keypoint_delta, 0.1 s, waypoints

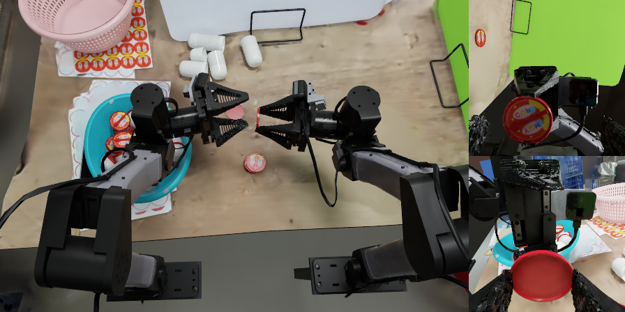R 55 623 293, -99 4 10, 11 19 98, 48. L 11 610 306, 98 4 21, 1 -99 16, 93. Camera 815, -1 94 33, 100 1 0

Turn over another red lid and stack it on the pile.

R492489496501500519502488498 L504504494501492494502502499
